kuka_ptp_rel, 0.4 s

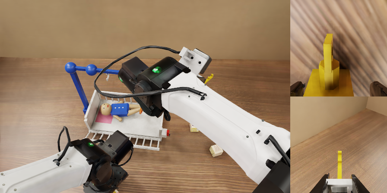R joints 43 109 103 -76 69 80, 385 -111 285, 67 -65 -36, -69 -72 1, 22. L joints -35 82 39 -46 0 -88, 167 133 30, 1 -1 -100, 79 -61 1, 61. Camera 7 -5 703, 60 6 -80, 5 -100 -4

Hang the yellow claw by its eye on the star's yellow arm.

R: GRIP(10.3)
L: PTP_REL {A1 0.01, A2 -0.02, A3 -0.23, A4 0.16, A5 0.00, A6 0.01}
L: GRIP(61.9)
